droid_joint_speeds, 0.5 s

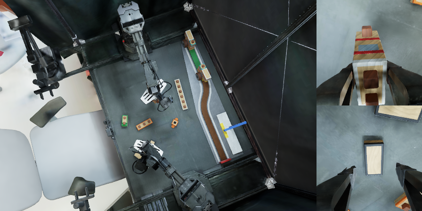R joints 25 2 29 0 57 -108, -137 -166 64, 0 0 -100, -69 72 0, 49. L joints -2 7 12 0 69 -26, -16 91 119, 0 -5 -100, -92 -40 2, 31. Camera -107 -197 1349, 8 18 -98, 93 -37 1

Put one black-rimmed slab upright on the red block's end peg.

[0.00, 0.17, 0.10, 0.00, -0.26, 0.00, 0.22, 0.00, 0.00, 0.00, 0.00, 0.00, 0.00, 1.00]
